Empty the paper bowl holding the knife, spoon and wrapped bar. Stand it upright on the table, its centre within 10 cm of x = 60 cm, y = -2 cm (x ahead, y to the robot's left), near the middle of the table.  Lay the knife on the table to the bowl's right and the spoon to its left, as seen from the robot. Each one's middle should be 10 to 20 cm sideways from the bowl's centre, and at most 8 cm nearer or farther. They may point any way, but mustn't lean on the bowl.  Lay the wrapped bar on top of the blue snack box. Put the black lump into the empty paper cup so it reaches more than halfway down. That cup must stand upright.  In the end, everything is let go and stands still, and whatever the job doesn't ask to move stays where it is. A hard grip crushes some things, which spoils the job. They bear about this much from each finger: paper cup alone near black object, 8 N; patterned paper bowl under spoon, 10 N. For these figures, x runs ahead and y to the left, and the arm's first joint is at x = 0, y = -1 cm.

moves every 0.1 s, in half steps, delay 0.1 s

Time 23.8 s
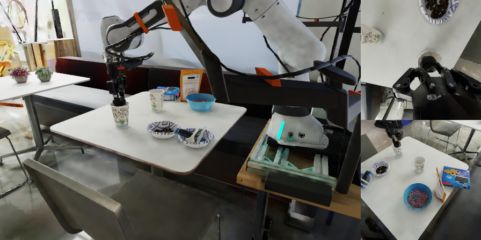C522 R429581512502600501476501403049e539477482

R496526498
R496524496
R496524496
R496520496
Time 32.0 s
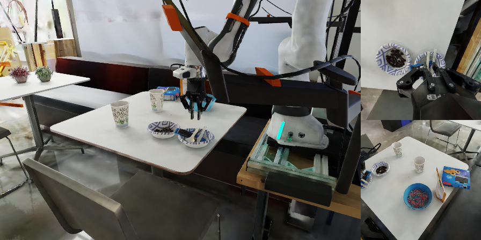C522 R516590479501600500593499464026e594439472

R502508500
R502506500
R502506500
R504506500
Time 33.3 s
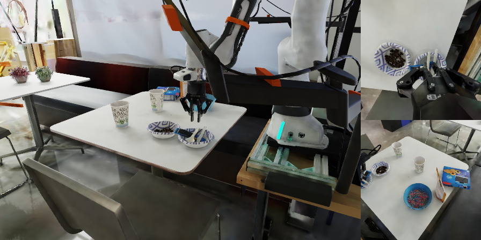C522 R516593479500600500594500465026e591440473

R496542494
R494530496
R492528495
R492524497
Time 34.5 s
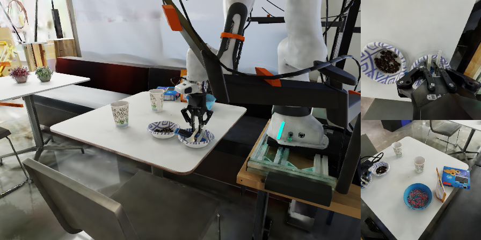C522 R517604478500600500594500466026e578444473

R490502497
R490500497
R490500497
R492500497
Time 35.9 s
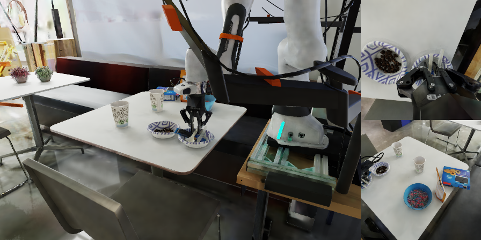C522 R516605478500600500594500465026e577444473

hold
hold
hold
R500498500500500500475
R500498500500500500475
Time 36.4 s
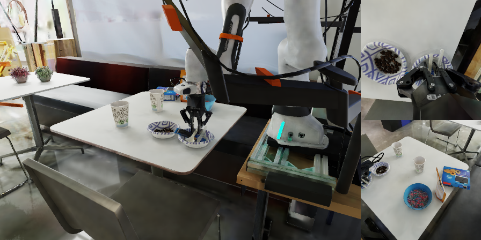C522 R516605478501600500593499465024e577444474

R500498500500500500477
R500498500500500502488
R500498500500500502490
R500498500500500502490
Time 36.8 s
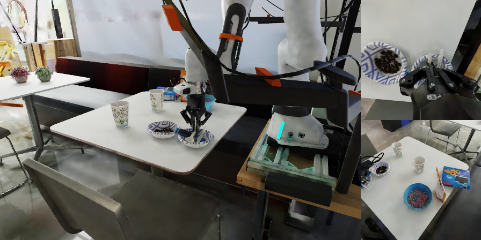C522 R516605478501600500593499465010e577444474

R500498500500500502490
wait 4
R500476502500506500490
R498450506500512502490
R484440523500530502490
R475436540500542502490
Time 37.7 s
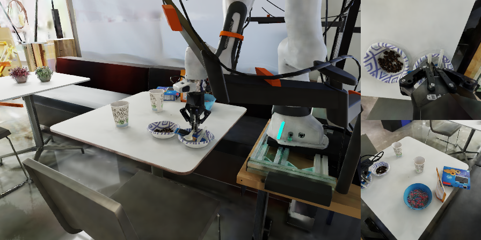C522 R515602478499600500592501462010e580443474

R464450555498552500490
R455466565498556500490
R446482570496558500490
R444494570496558500490
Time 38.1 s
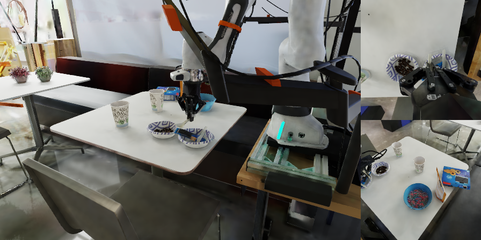C522 R510593487496600501581503441010e586441474

R440504570496558498490
R438512569496558498490
R435518567494560498490
R433520567494560498490
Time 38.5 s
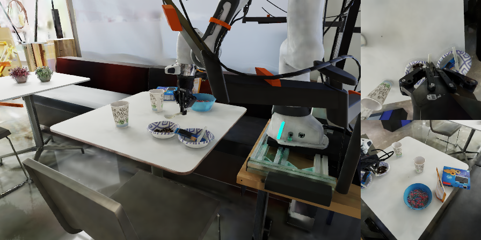C522 R502591498494600501561505421010e583442477

R429522565494558498490
R425522562494558498490
R421522558494558498490
R417522556496558498490
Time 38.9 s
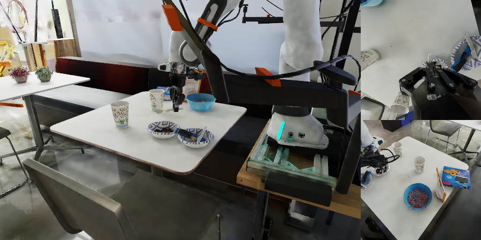C522 R493591507492600501536504407010e577445479

R412522545496558498490
R407522537496558498490
R402524520494558498490
R397528508494558498490
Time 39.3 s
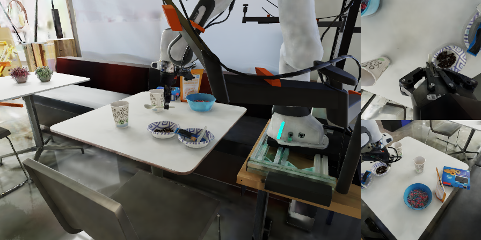C522 R482590515490600503508503400010e569449481

R400542498496558498490
R404554495496558498490
R430552497498542496490
R448562498498538496490
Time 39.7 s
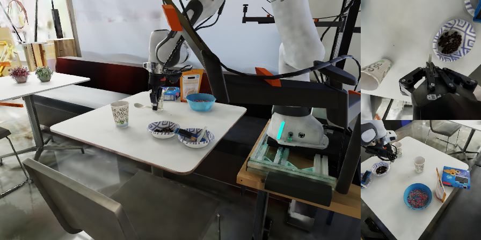C522 R469593515490599503480501402010e561454481

R462566501498536496490
R468566502498536498490
R472556502500526498490
R476552502500520498490
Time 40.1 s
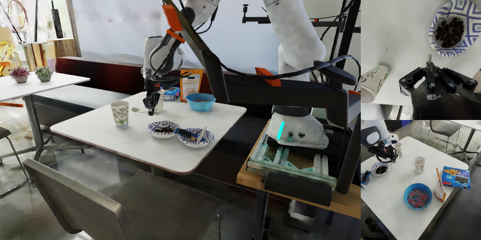C522 R465599515491600503463500407010e554459481

R480546502500516500490
R484544503502514500490
R486542501502512500490
R486540501502510500490
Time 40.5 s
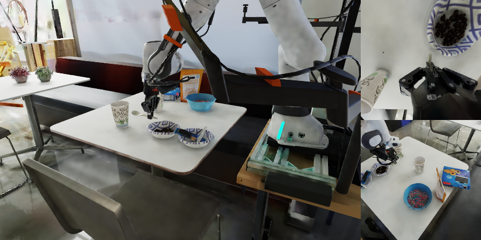C522 R464604515491600504457499410010e551462481

R486540499502510500490
R486538499502508498490
R486534499502508498490
R486530499502506500490
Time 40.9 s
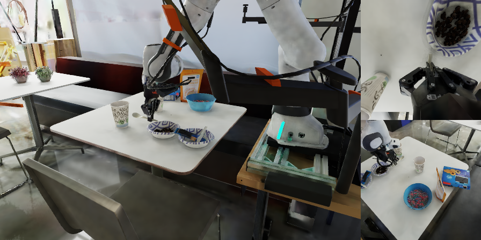C522 R464607515491600504454499411010e549464481

R486524501
R488522501
R490520501
R490518499
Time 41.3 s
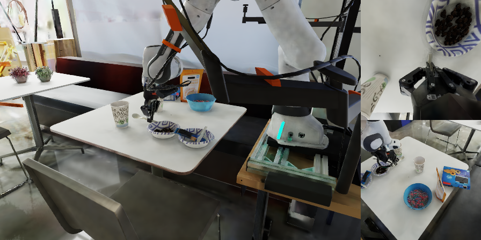C522 R463608515491600504453499412010e548465480

R490518499
R492514499
R496508502
hold
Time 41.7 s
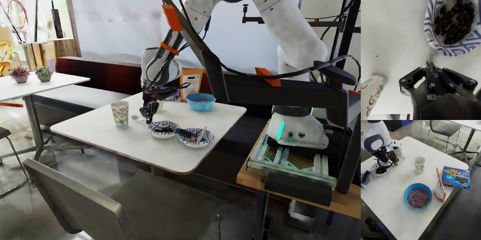C522 R462610515491600505452500412010e547466479

R502498502
R502496502
R502496498
R502496498
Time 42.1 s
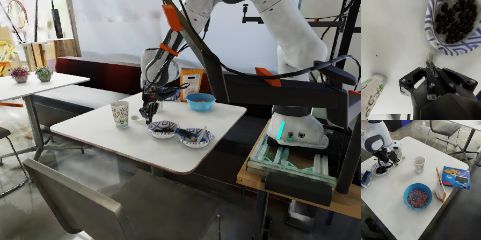C522 R462610515491599505452500412010e546467479

R502496498
R502496498
R502496498
R502496498
R502496498
R502496498
R502496498
R502496498
R504498498
R504500498
R504500498
R506500498
R506500498498500498514
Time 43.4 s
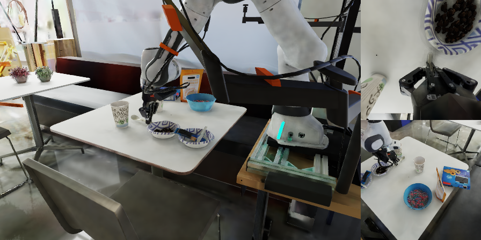C522 R462610515491599505452500412010e546467479

R504500498498500498512
R502500498498500498512
hold
hold
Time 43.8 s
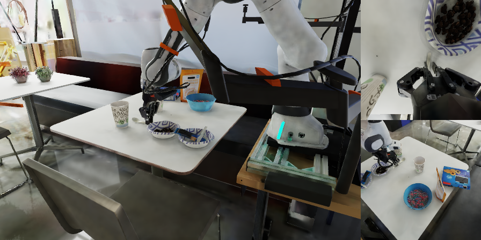C522 R462610515492600505452500412023e546467479

hold
hold
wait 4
R498474500502492500500
R500450500502486500500
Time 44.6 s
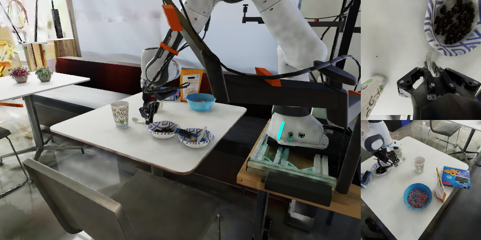C522 R462610515492600504452500412022e547466479

R513430493502470498500
R527420486502456498500
R550428476502448496500
R569440467502444496500
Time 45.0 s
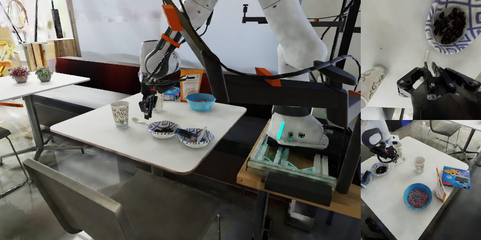C522 R462601513492600503464500407022e551461479

R581458460502442496500
R588470457502442496500
R592480455504442496500
R592486455504442496500
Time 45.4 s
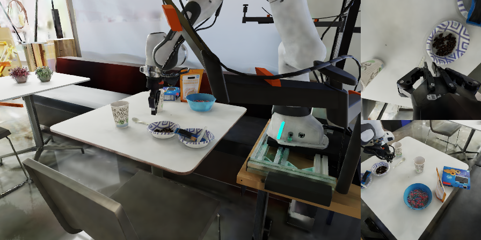C522 R471594507493600501490500401022e560454479

R590490455504442498500
R586492457504442500500
R583492458504442502500
R581492460504442502500
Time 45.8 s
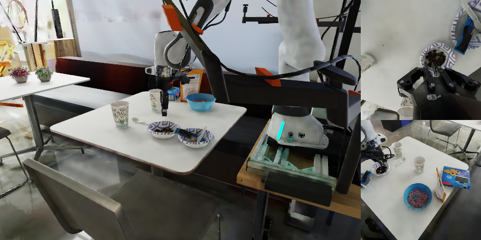C522 R483593500496600499518500402022e568449478

R581492460504442502500
R581492460504440502500
R579492460504440502500
R579492460504442504500
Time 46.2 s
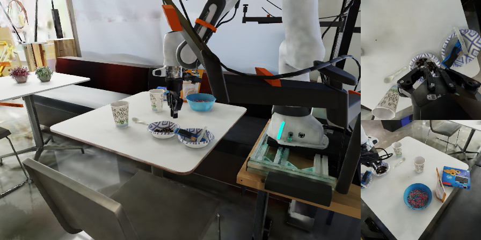C522 R494593493498600498545499410022e576445477

R577492460504442504500
R577492460504442504500
R577492460504442504500
R575492462504444504500
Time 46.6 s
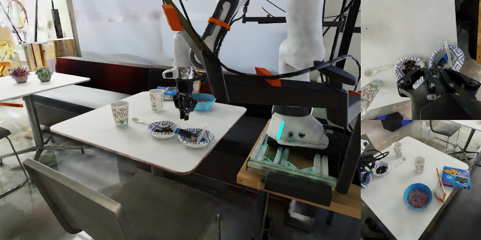C522 R506593485500600498568498426022e583442475

R554492472504458504500
R546492475504462504500
R538492477504464506500
R536494475502466504500
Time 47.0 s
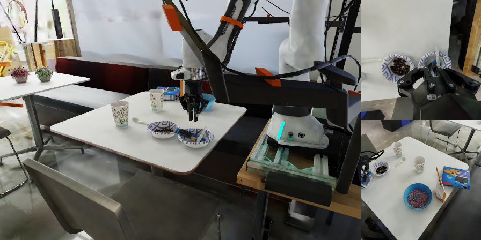C522 R515592481502600499581498442022e590440473

R532494476502470506500
R526496480502474506500
R521496482502478506500
R517496485502480506500
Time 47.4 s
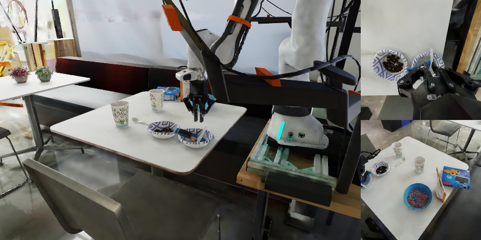C522 R520592478502600499588497453022e594439472

R513496485502482506500
R513496485502482506500
R513496485502482506500
R509498489502486506500
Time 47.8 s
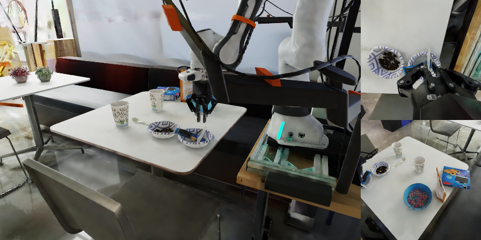C522 R522592476503600499591497459022e597439471

R503498492502490506500
R498498496502492506500
R496498496502492506500
R496498496502494506500
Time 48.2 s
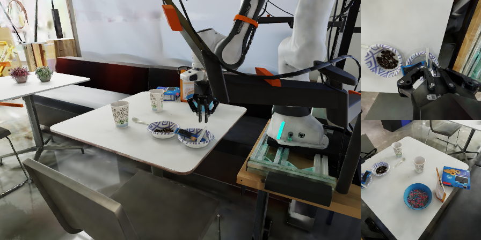C522 R524592475503600499592497461022e598439471

R496498496502494506500
R496500496502496504500
R498500498
hold
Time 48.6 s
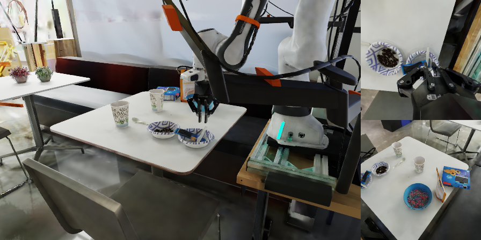C522 R523591475501600500593499464022e599439471

hold
hold
hold
hold
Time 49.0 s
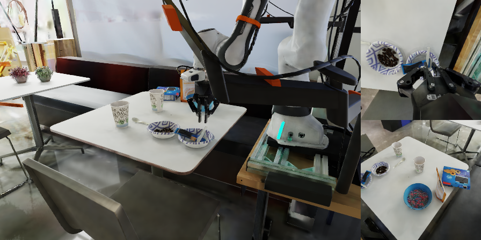C522 R523591475500600500593500464022e599439471

hold
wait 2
R498522500
R498540502
R500542502
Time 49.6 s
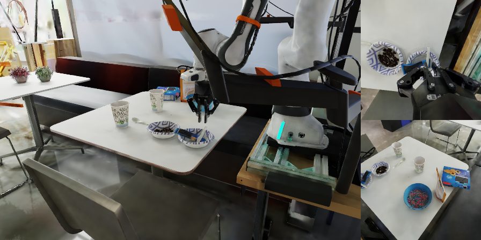C522 R523592475499600500593501464022e598439471

R500550502
R498550502
R496540502
R496538502
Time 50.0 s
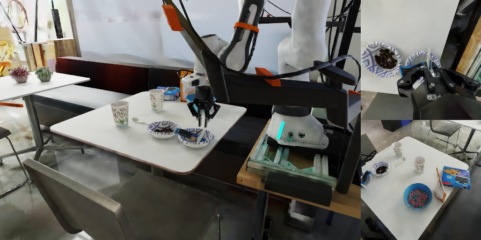C522 R524597475499600500593501464022e592440472

R494534502
R492532503
R492530503
R494530504
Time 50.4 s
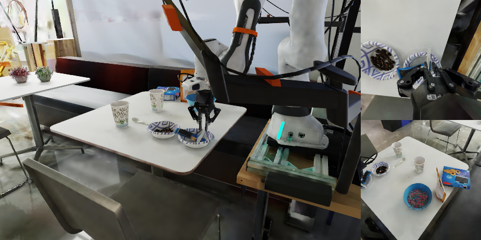C522 R524600475499600500593501464022e588441472

R494530504
R496530504
R496526504
R494520506
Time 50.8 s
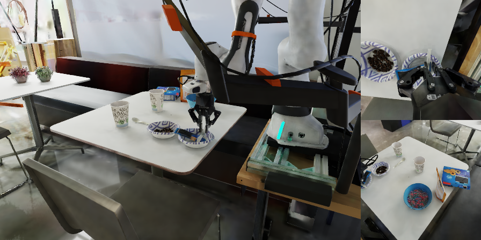C522 R524603474499600500593501464022e584442472

R492516505
R492512505
R492510503
R492510503
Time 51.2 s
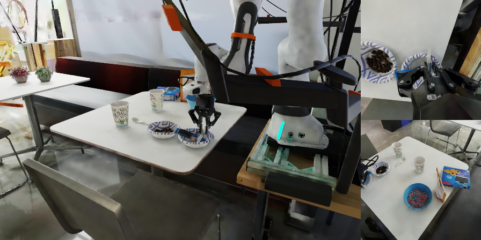C522 R524604475500600500593500464022e583442473

R494510504
R496508504
R498506504
hold
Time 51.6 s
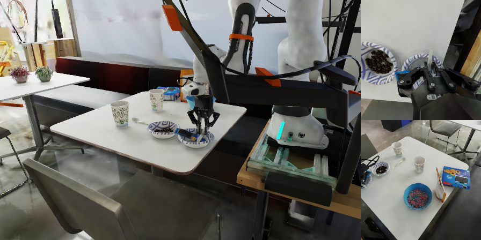C522 R524605475500600500593500464022e581443473

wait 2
R500496498
R500496498
R500496498
R500496498
hold
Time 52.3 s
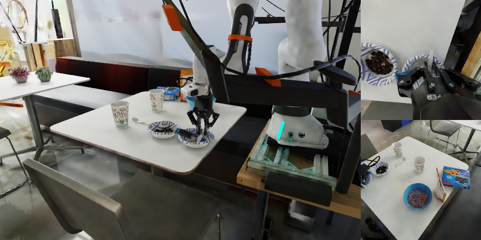C522 R523606475501600500593500464022e580443473

hold
hold
hold
hold
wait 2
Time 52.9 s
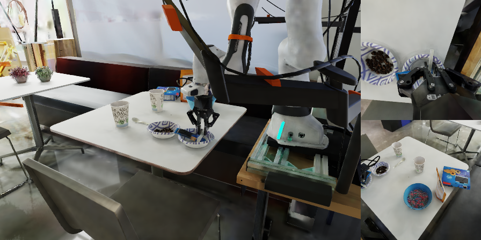C522 R523605475500600500593500464022e580443473

hold
R504500498
R506502498
R506502498500500500478
R504500500500500500478
R502500500500500500481
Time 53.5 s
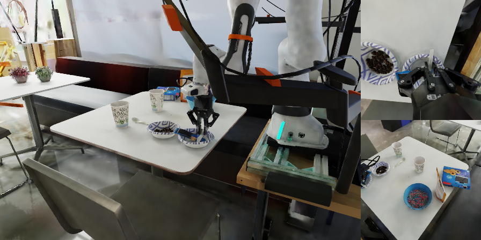C522 R523605475500600500593500464015e580443473

R502500500500500500489
R502500500500500500489
R500500500500500500489
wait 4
R498468502500506500490
R498436504498514502490
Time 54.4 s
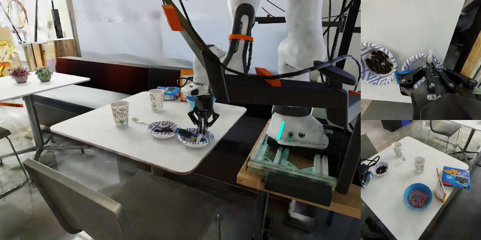C522 R524605475500600500593500464011e582443473

R492410527498530502490
R486392547498542502490
R483406567498548504490
R480426577498548504490
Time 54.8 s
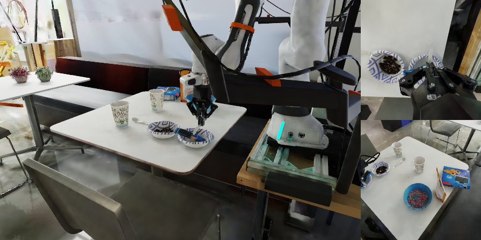C522 R522594480499600500588501452011e593440472

R480450571498542502490
R476470574496542500490
R472482578496542500490
R470490576496540498490
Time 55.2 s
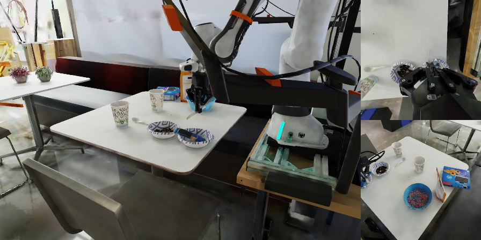C522 R519586492496600501575504434011e601439472

R468496580496540498490
R465500584494542498490
R466504578494538498490
R464506581494540498490
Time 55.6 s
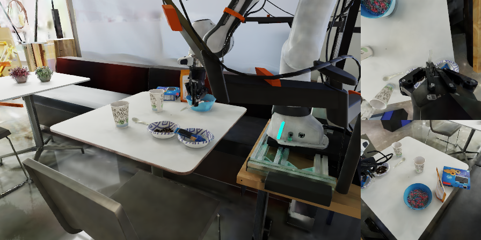C522 R516583504494600501561505421011e600439474

R461506585494542498490
R462508579494540498490
R461508583494540498490
R461508585494542498490
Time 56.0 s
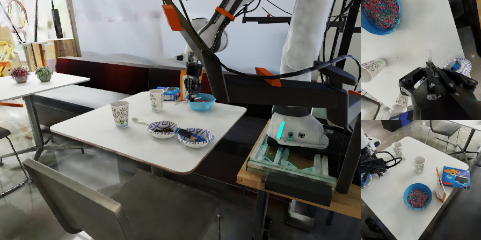C522 R512581517493600502545505411011e596439477

R462510581494540498490
R461510583494540498490
R459510587494542498490
R462510581494538498490
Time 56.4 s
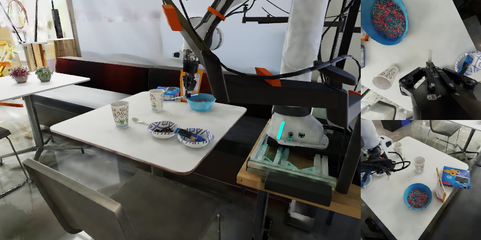C522 R508580529492600502527504404011e591441481

R461510585494540498490
R459510589494542498490
R461512583494540498490
R459512587494540500490
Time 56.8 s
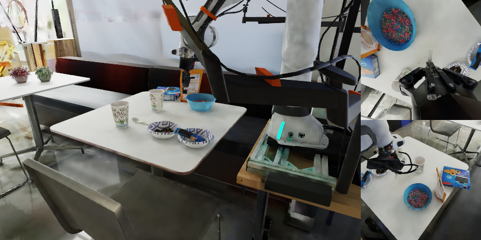C522 R504579542492600503507504400011e585443485

R459512589494542500490
R461512583494538500490
R459512587494540498490
R457512591494540500490
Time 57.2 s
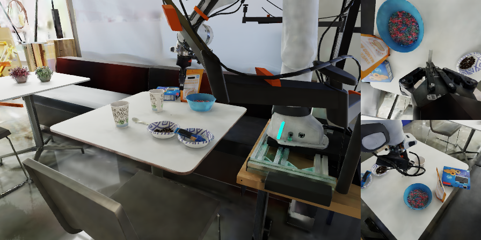C522 R501577554491600504488503401011e580445489

R457514585494538500490
R457520589494540500490
R457526591494542500490
R459528585496538498490
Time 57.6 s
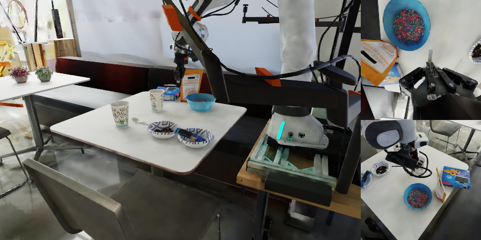C522 R497576566490599505469502405011e575449493

R462552577496532498490
R462572571496526498490
R466576555494520498490
R473592540496514498490
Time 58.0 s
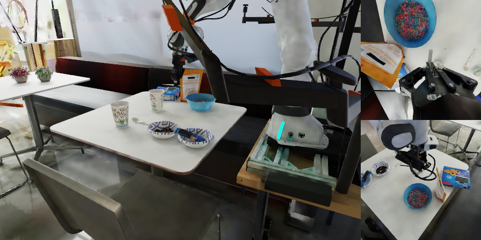C522 R494580577491599506455501411011e569454498

R476602524496508500490
R479600512
R481598507
R484588505
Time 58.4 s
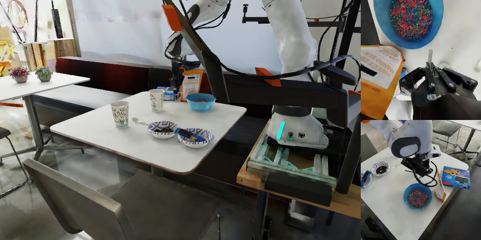C522 R494592580493600505451500413011e562460503

R486578505
R486566505
R485558507
R485550507
